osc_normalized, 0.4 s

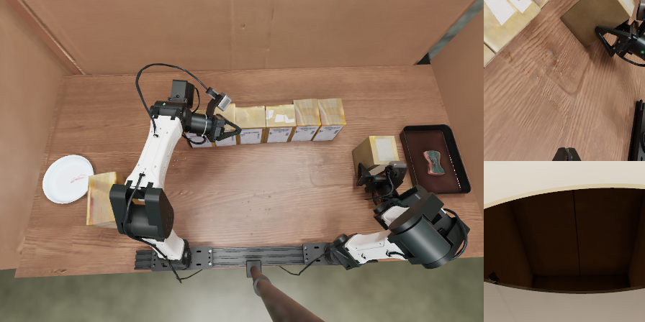R 286 -421 65, 94 3 -35, 0 -100 -9, 93. L 359 54 237, 1 -90 -44, -69 -32 65, 0. Camera 34 43 908, 32 0 -95, -3 -100 -1

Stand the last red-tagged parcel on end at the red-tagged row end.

[-0.106, 0.009, 0.078, -0.002, 0.274, -0.005, -1.00, 0.000, 0.000, 0.000, 0.000, 0.000, 0.000, 1.00]
